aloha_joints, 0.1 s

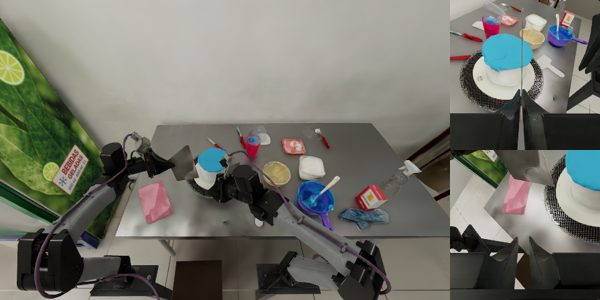R joints 44 66 54 -11 -9 26, 238 -19 254, 54 74 -39, 59 -67 -45, 14. L joints -2 77 54 12 65 -1, 340 143 286, 38 -92 -8, -90 -39 18, 2. Camera -115 -69 869, 67 0 -74, -1 -100 0
[-0.035, 1.339, 0.950, 0.204, 1.130, -0.016, 0.02, 0.775, 1.153, 0.947, -0.195, -0.154, 0.452, 0.16]

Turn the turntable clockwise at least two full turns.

[-0.009, 1.357, 0.870, 0.298, 1.114, 0.151, 0.00, 0.857, 1.235, 1.038, -0.285, 0.110, 0.429, 0.12]
